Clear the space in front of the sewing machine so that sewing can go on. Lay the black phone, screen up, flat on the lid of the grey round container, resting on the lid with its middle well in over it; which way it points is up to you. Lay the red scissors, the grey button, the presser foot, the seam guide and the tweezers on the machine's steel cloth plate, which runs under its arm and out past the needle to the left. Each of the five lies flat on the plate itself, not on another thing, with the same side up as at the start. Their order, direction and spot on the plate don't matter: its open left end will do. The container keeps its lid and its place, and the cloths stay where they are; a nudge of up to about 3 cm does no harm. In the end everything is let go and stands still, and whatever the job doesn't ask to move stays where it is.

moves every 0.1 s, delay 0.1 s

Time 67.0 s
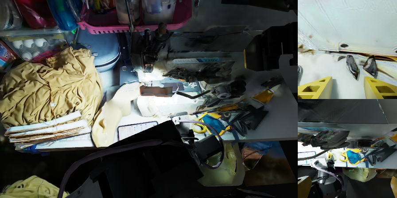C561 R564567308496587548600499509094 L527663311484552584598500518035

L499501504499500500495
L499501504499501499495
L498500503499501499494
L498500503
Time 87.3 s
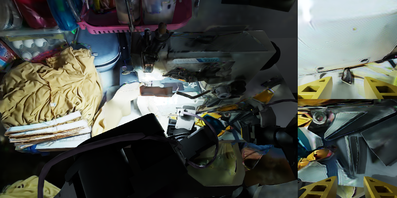C561 R597657301488590543599509509030 L533655313511553584599499487035

L498502499
L499503499
L499502499
hold
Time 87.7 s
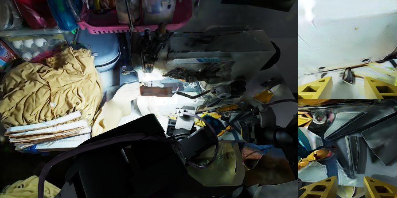C561 R597657301488590543599509509030 L533655313511553584599500488035

hold
hold
R499505503 L500505504
R498510506 L499510507
R497509506 L500510507
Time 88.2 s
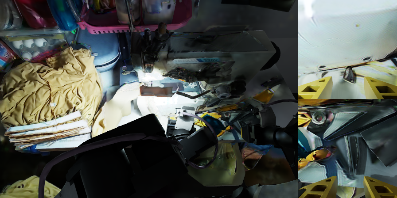C561 R598658301488590543599509509030 L532657313510553584599500488035

R497509504 L502508508
R497508505 L504504509
R497509505 L504504510
R496506504 L502503509
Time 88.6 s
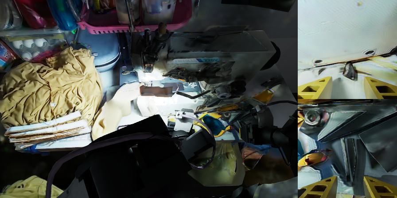C561 R598661302488589543599509509030 L533660313510554584599501488035

R497506505 L501503510
R499506506 L502502510
R499508506 L503503511
R500505506 L502502510
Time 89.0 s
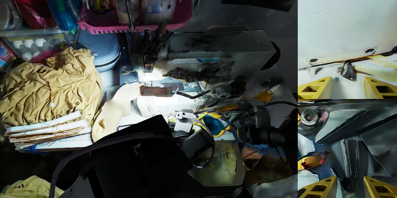C561 R597663303488590543599509509030 L533662314510554584599501487035

R500503506 L501501510
R500503504 L500499509
R499503504 L500499509
R499503504 L500499508
R499503504 L500499508
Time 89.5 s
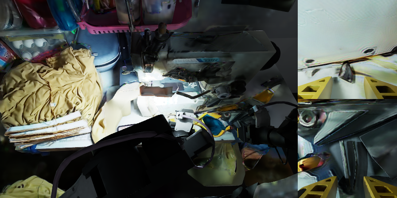C561 R598663303488589544599509509030 L534663314510553584599500487035

R499503502 L500499506
R499503501 L501499503
R499503500
R499503499
